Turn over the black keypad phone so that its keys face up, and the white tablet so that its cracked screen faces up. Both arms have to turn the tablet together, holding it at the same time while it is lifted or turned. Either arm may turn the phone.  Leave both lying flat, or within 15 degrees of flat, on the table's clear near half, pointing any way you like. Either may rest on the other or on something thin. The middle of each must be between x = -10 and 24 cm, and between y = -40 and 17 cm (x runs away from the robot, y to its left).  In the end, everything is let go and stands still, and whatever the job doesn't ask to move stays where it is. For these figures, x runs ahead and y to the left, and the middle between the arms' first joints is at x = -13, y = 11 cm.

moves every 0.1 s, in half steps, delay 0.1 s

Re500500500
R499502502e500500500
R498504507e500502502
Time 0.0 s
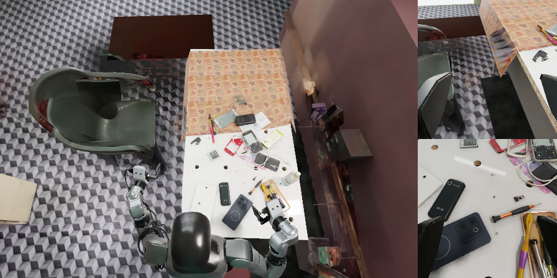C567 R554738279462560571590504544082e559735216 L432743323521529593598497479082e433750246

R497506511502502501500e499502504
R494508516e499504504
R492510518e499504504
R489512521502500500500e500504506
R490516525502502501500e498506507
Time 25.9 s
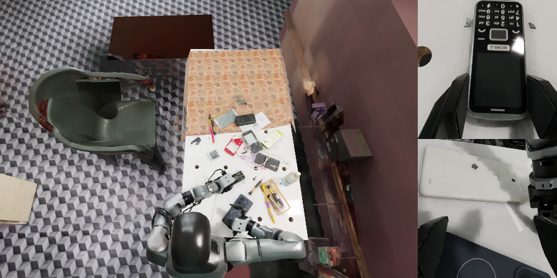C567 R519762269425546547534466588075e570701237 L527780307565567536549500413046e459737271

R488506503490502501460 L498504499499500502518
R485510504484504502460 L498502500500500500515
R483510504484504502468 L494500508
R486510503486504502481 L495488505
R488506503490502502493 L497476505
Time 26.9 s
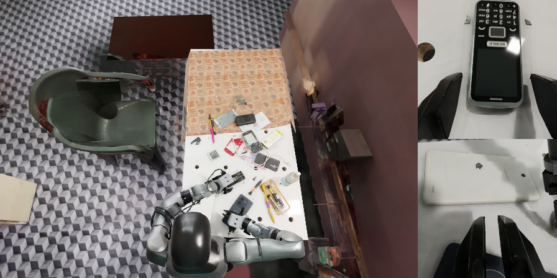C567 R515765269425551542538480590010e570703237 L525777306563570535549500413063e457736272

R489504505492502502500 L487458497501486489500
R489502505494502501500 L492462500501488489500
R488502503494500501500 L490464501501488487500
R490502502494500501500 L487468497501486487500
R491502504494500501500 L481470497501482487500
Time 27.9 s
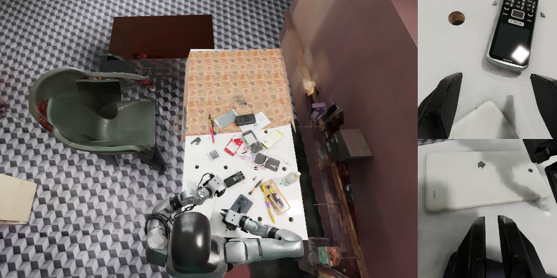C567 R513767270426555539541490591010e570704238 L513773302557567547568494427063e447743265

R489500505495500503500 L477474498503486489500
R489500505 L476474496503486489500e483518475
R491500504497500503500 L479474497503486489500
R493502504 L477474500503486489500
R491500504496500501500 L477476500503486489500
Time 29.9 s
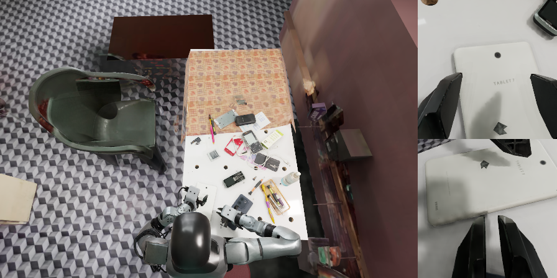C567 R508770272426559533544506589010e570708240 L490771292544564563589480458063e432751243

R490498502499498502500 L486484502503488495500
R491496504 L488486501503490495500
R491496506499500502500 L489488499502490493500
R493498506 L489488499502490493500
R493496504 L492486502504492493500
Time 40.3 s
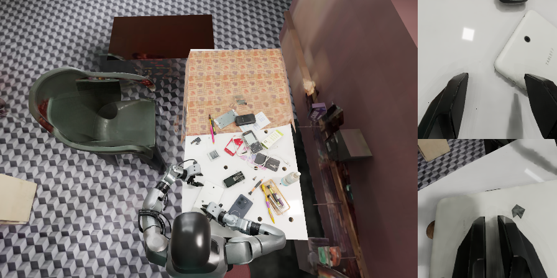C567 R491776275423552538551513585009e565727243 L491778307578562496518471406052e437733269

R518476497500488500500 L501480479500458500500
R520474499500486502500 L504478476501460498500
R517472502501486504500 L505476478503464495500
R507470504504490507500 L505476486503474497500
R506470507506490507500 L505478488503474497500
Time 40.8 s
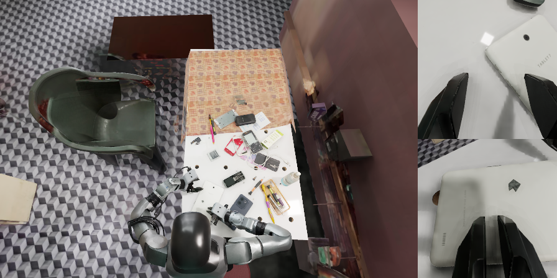C567 R498776273423557529543514589009e567721242 L490777302576563516542471414052e428736261

R512470505506488507500 L502484485503470497500
R512474505506490507500 L500488484501472498500
R512476507506490507500 L502484485504472499500
R514480507506490507500 L502486483504470499500
R515480509505490505500 L503488481503472497500e507532461
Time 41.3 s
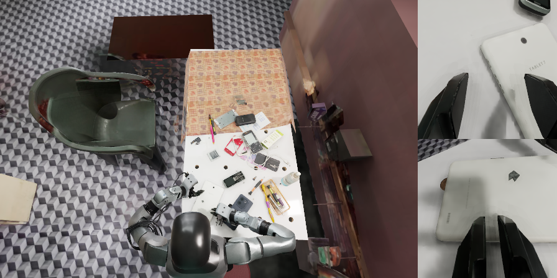C567 R503774271422558522536514592009e569716242 L490776298570563533561472426052e426741254

R510482508506490507500 L504488484503474497500e511532462
R510484508505490505500 L501490489504472499500
R510486508507490504500 L501492487504472501500
R504486509507492504500 L502492491502482500500
R501488510508492506500 L504492491502484500500
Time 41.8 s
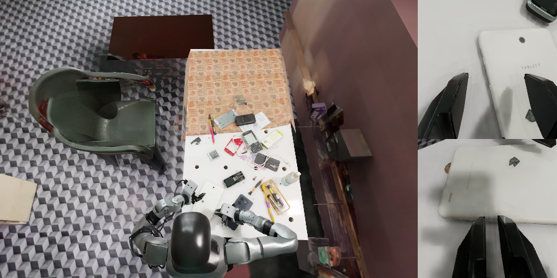C567 R507775270421559516530515594009e569714241 L490775295562562547574472439052e428747246

R502490510508492506500 L503496489502480500500
R505492511507492504500 L506498484501478498500
R501492510507492504500 L503496489501480498500
R497494511507494504500 L504498493502484500500
R493494514508496506500 L506500492502488500500
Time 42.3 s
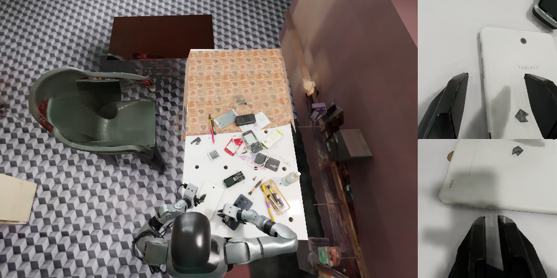C567 R510776269421560512526516595009e569714241 L491776293554563556583472451052e431750242

R493494514508498506500 L506500492502490500500
R493494514508498506500 L506500492502492500500
R493494512508498506500 L506500490502492500500
R492494510506498507500 L506500490502494500500
R492494510506500507500 L506500490502494500500
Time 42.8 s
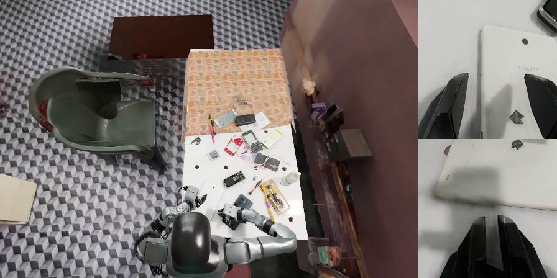C567 R510778269421560512525515596009e569716241 L491776293550563560586473457052e434752239

R492490510508500506500 L506500492
R492492510507500504500 L506502492
R494496510505500505500 L505502495
R494498510505500505500 L504506493
R496500509505500503500 L504508493
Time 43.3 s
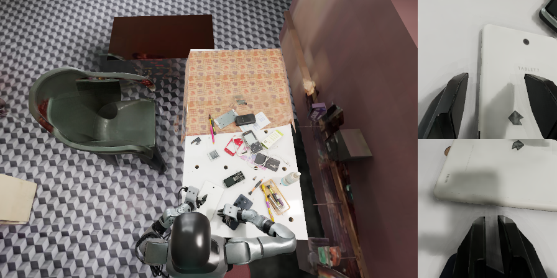C567 R509778270419558512525515596009e569717241 L492777293548562562587473459052e434753238

R498504509 L504508493
R498506507 L504508493
R498506507 L504508493
R501506506 L504506493
R501506506 L504502493
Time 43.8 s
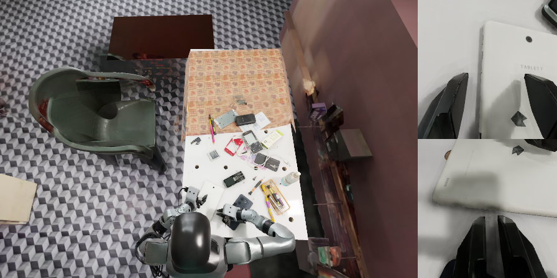C567 R508778270418556512524514596009e569718241 L492778293548562562587473459052e434753238

R501504504 L504502491
R501502504 L504502491
R501502504 L504502491
R501504504 L502504491
R503504505 L502502493
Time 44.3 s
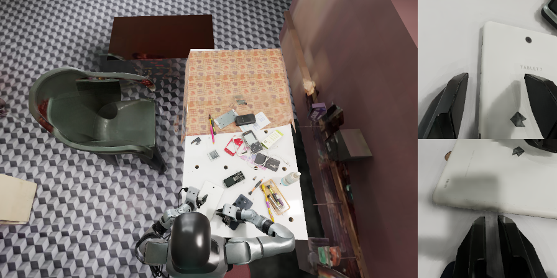C567 R508778270418556512524514596009e568719242 L492778292549561562587473459052e435753238

R503504505 L501502496
R501504504
R501502504
R501502504
R501504506
R503504505
R496502507 L511500493500502498500
R486500512 L521498486497504497500
R488502511 L523496486497504497500
R488502511502504500500 L520496491497508495500
R488502511502506501500 L519494495498514492500
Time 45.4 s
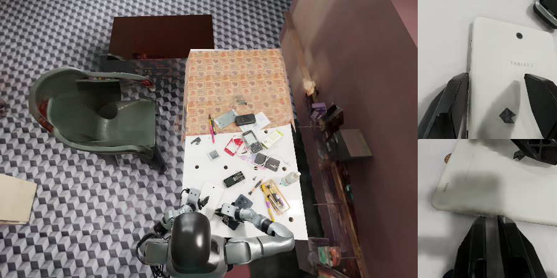C567 R506778270418556512523514596009e568719242 L494778291550562561586472458052e435753238

R485502514502510500500 L518494499498522492500
R482502517502514500500 L516496504496526493500
R478502518502518500500 L517496508496532493500
R476502521502520500500 L517496510496538491500
R477502522502522500500 L517498508494540491500
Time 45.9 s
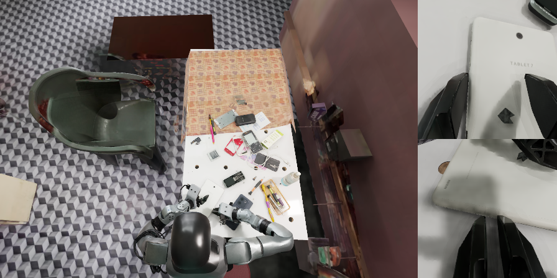C567 R503778272419556519531513594008e568721242 L494778294560562551577473443052e432750244

R477502522502522501500 L516498506494540491500
R475502525505524503500 L516498506494540493500
R475502525505524503500 L516500504497540495500
R478502526505522503500 L515500502495540495500
R478502528504522501500 L513500503495540495500
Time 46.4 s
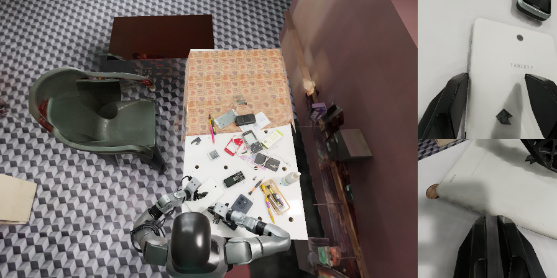C567 R497778275421553530543514589008e566724242 L494778298572561533559472424053e429744253

R500500500500500500500 L500500500500500500500
R500500500500500500500 L500500500500500500500
R519498495 L503496495
R516498500 L501498498496508499500
R507498504
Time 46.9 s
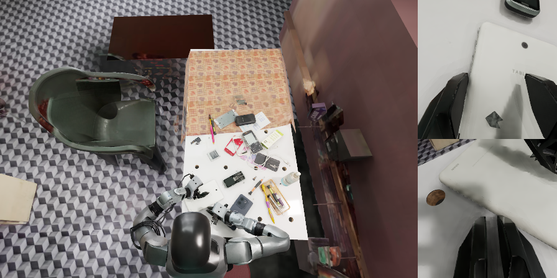C567 R497778274421553531545515588008e566725241 L496778297575561527553470420053e429743256

R503500505
R503500505
R501500506
R501498510504502499500 L502500500500510500500
R498498515506504500500 L505500495500522498500
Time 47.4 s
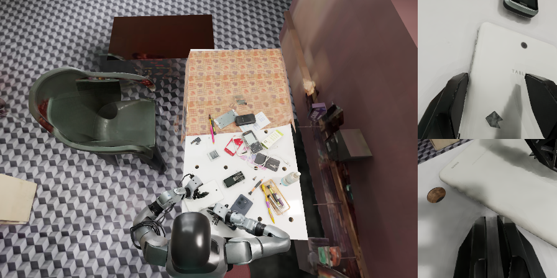C567 R497778274421553531544515588008e566725241 L496778297576560525551469420053e429742257

R494496516508504500500 L506500490500530498500
R492494518509504502500 L507502488498532499500
R489494523508508500500 L505500497500528498500
R487492530506512500500 L505500505499526496500
R484492535506516500500 L504500509499524496500
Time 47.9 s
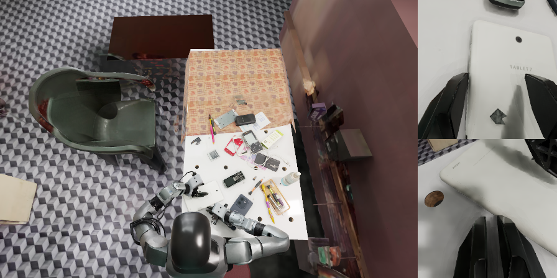C567 R495778275421552534546513588008e565727241 L496778297579560509533469411053e431739262

R485492537507518502500 L503502512500524498500
R485492537507518502500 L503502512500522498500
R485492539506518500500 L501502512500522498500
R487492538506518500500 L501502512500522500500
R488492540506520500500 L499502513500522500500
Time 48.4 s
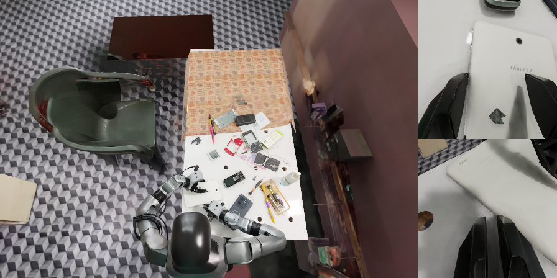C567 R491778279424551541554512584008e563731242 L496778301580559496518469407053e435736267

R488492540506520500500 L499502513500522500500
R488492542506520500500 L497502513500524500500
R490492542506520499500 L497504513500524500500
R492494541506520499500 L495504514500522500500
R494494524504512501500 L491502515502512501500
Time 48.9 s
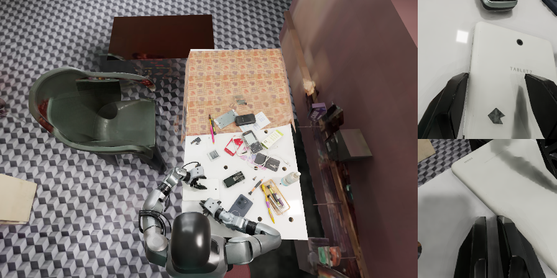C567 R488778283429551549562512578008e560734243 L497778304579558482502468405053e441733272

R498494509502506501500 L489502513503502503500
R497492497500500502500 L491500515505498503500
R498494490500498502500 L490498517505496505500
R495494489 L490498517505496505500
R496494485499496504500 L491498515507496502500
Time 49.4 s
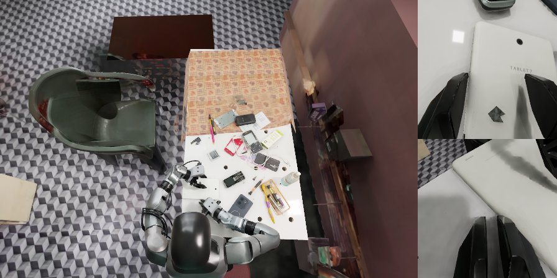C567 R488778283430551550563512576008e560735243 L496778304579558480500468405052e444732273

R498494484499494504500 L489498513505494503500
R500492484499492504500 L489498513505494503500
R498492484501492504500 L492498510505496503500
R498492486501492504500 L494498510
R497492486501494504500 L494498510
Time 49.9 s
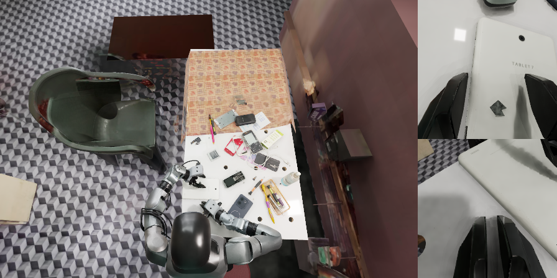C567 R489778280428551547560512579008e561733242 L495778305578560482501469405052e443732273

R495492489501494504500 L496498509
R495490489501494504500 L494498510
R495490489501494504500 L496498507
R495490489499496504500 L496498507
R496490491499496504500 L497500505
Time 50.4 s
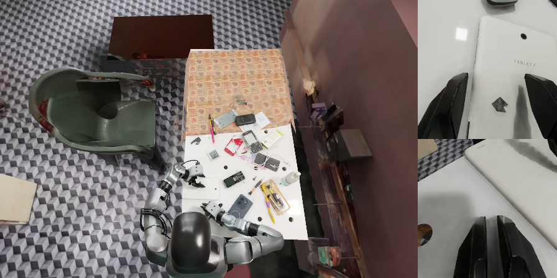C567 R490778278427552545558512580008e562732241 L494778306578560483503470405052e442732273

R496490491501494504500 L499500502
R496488491501494506500 L498498500502498500500
R494488491501494506500
R494488491501496506500
R494488491501496506500 L501498498
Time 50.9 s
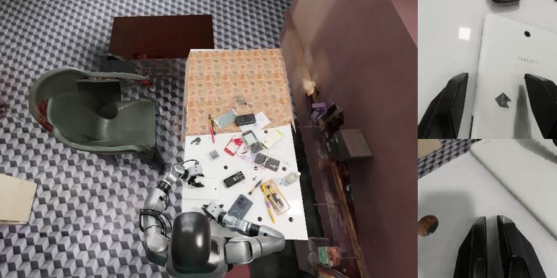C567 R491778277426552543556512582008e563731241 L493778306578561485504471404052e442732273

R494488491501496506500
R494488493501496506500
R493488496501496506500
R491488498501498506500
R489488499
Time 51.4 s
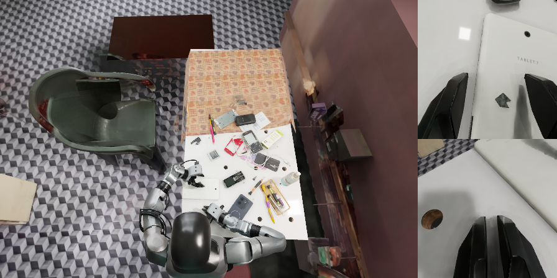C567 R492778275425552542555512583008e564730240 L493778306578561485504471404052e442732273

R489488499
R490488501
R492488500
R492488502
R493490504
R497494503
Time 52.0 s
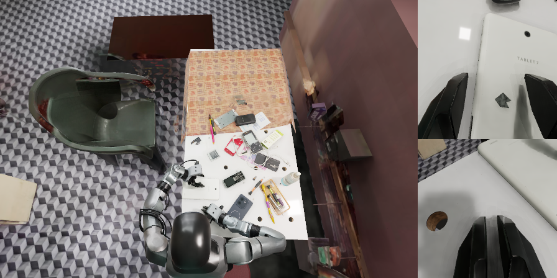C567 R491777275424551541554513583008e564730240 L493778306578561485504471404052e442732273

R499496504
R499496502
R500498502
hold
hold
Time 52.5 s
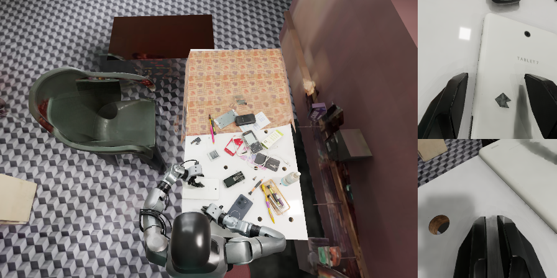C567 R490777275424550541554513583008e564731240 L493778306578561485504471404052e442732273

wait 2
R498502500500502498540 L500502500500502500500
R494504501500504498540 L502502500500504500500
R492506500500506498540 L502504500500506498500
R491506498500506500533 L504504499500508500500
R491506496498508500521 L504506501500512502500
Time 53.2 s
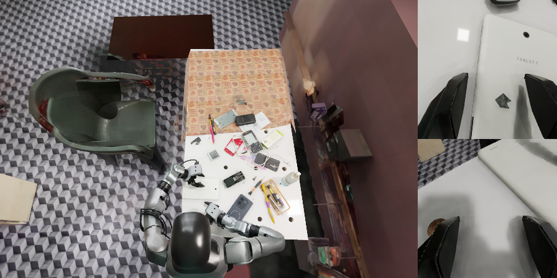C567 R489777276425550543556513582068e563732240 L494778306579559483502470405052e443732273

R488508495498510499508 L504506499500512502500
R493508504498508499500 L502508491500510502500
R499506511500504498500 L499510482499506502500
R503506512 L499510482
R505506513501504498500 L503510481496506501500
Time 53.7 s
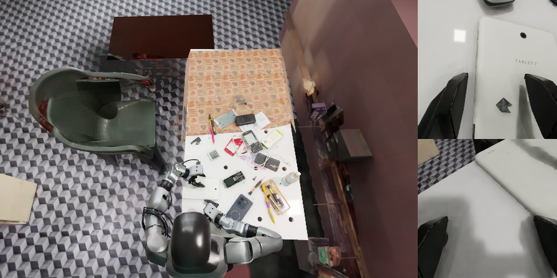C567 R488777277427550547559512580075e561734240 L495778305578559479496472404052e445732274

R505506513501504496500 L505512478494506501500
R506504515501504496500 L506512476492506500500
R508506516503506495500 L506512474490508501500
R508504516503506495500 L506506474494508501500
R508504516503506495500 L502502477498506500500
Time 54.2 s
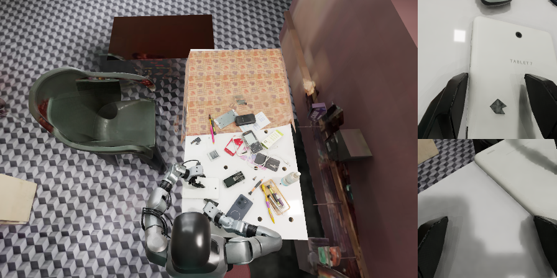C567 R487777277427550547559512580075e561734241 L495778305578559480496472404052e444732273

R510506516503506495500 L508498473500508500500
R510504516503506497500 L508494473500508498500
R510504516503506497500 L508492475501510498500
R512506515503506495500 L510490475503510497500
R512506515503508495500 L512488474505512495500
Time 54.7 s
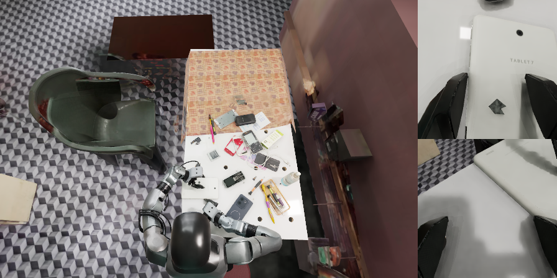C567 R487777277426549546558512580075e561735241 L494778305576563484498478402053e440732272

R512506515503508495500 L514488474505510495500
R512506515503508495500 L514488474505510495500
R512506515503506495500 L514488474503512495500
R512506515503506495500 L514488474503512495500
R512506515503506495500 L514488474505512495500
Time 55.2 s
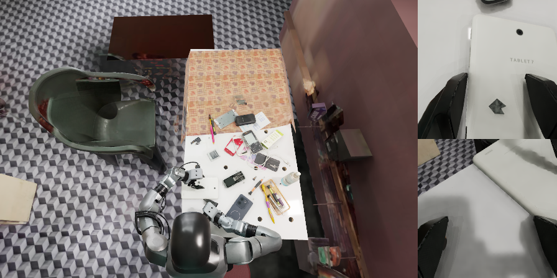C567 R487777277426549546559513580075e561735241 L493777304576564490498486401053e436732270

R512506515503506495500 L514486474507510494500
R512506515503506495500 L514486474507510494500
R512506515503506495500 L514486474507512496500
R512506515503508495500 L514488474507512496500
R514506515503508495500 L514490476503512495500
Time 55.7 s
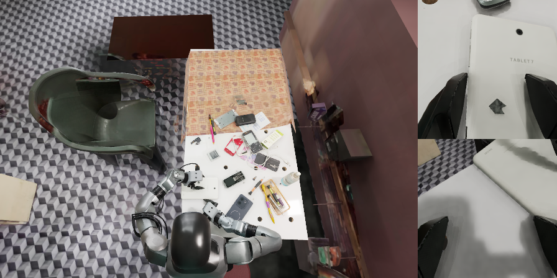C567 R487777277426549546558513580075e561735241 L493775304576565496498496400053e433732269

R512506515503506495500 L514492476499510494500
R512506515503506495500 L515494478495510495500
R514506515503506495500 L515494478495510495500
R514506515503506495500 L513496478495510495500
R512506515503506495500 L513496478495510495500
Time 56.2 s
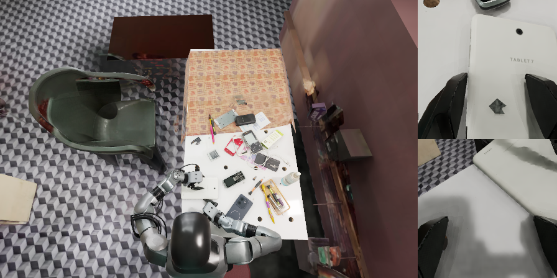C567 R487777277426549546558513580075e561735241 L493774304576565497498498400053e432732268

R512506515503508495500 L515496478495510495500
R512506515503508495500 L515496478495510495500
R512506515503506495500 L515496478495510495500
R512506515503506495500 L511496479495510495500
R512504515503506495500 L509496479495510495500
R512504514503506495500 L509496479495510495500
R512504515503506495500 L511496479495510495500
R512506515503506495500 L512496481495510495500
R512506515503506495500 L512496481495510497500
R512506515503506495500 L510498481495508497500
R512504514503506495500 L509498479495508497500
R512504514503506495500 L510496481495510497500
R512504515503506495500 L512496481495510495500
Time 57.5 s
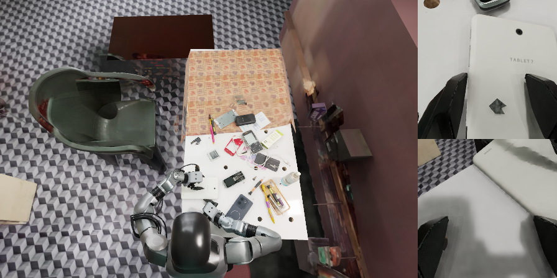C567 R487777277426549546558513580075e561735241 L493774304576565497498498400053e432732268

R512506515503506495500 L510498481493510496500
R512506515503506495500 L509492477505508497500
R512506515501506496500 L508484475518508497500
R510504516501506496500 L513478470530510496500
R510504516501506496500 L512478468532510496500
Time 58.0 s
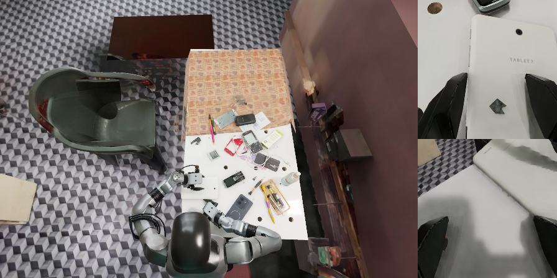C567 R487777277426549546558513580075e561735241 L493772303576564506498512401053e428732266

R513506517503506495500 L512478468532508496500
R513506517503506495500 L512478466532508496500
R511504518503504495500 L510482466534508497500
R511502518503504495500 L509484465534508497500
R511504518501504496500 L509486465535508499500
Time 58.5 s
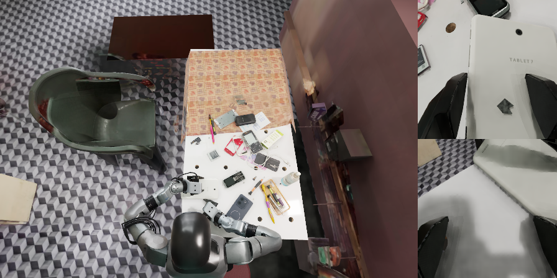C567 R486777277426549545558513580075e561735241 L493767301577560523498538407053e423731261

R511504518501506496500 L508488467535508499500
R511506518501506496500 L506492467533508500500
R511506518503506495500 L504494466533506500500
R510506516503506495500 L504496466533506500500
R508504516 L504498466533506502500
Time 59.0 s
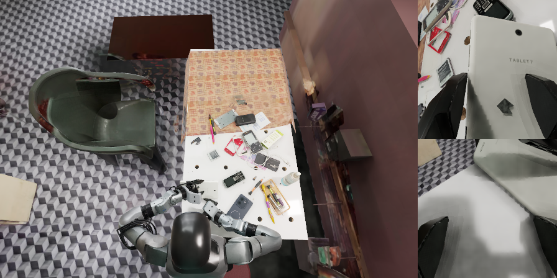C567 R487777278426549545558514580075e561734241 L493763298577550539498563423053e419731255

R508504516501504498500 L502502468533506502500
R510504516 L500504467534504504500
R508504515 L498508469534504504500e492514469
R507506513 L496510470534504504500e494516469
R509506512 L496512470532502504500
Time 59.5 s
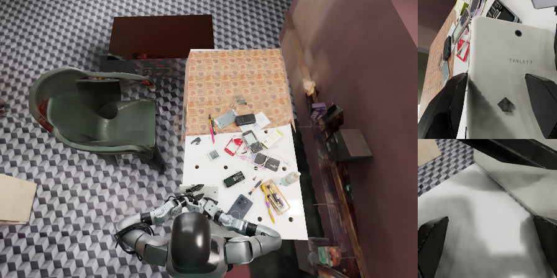C567 R487777279426549546558513580075e561734242 L493761294577536552499583445053e417733250

R509506510 L496514468531502507500
R516500500 L497516472522502507500
R523496492 L496518476516502506500
R527490483 L496518478512502505500
R518486475 L495518479510502506500
